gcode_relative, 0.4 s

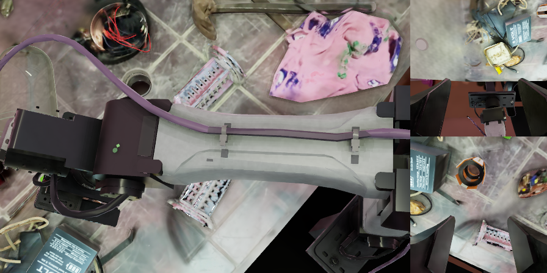R 322 23 141, 35 26 -90, 54 -84 -3, 70. L 272 269 310, 44 -1 -90, -2 -100 0, 87. Camera 149 0 764, 18 -19 -96, -71 -70 0

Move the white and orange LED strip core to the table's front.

T1 G91 G1 X19.4 Y23.6 Z-15.4 A3.6 B-8.0 C12.2 S70.5
